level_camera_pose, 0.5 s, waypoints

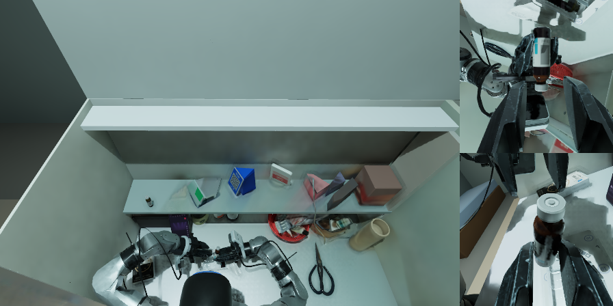R -42 899 264, -97 15 -17, -10 40 91, 17. L -69 853 272, 76 64 6, -34 33 88, 27. Camera 990, 1 76 65, 100 -1 0
R489725316403515483490540591017 L483713318576564506466533588027

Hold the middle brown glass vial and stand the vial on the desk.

R492726318407535492496512599003 L484710318559580509467514593027
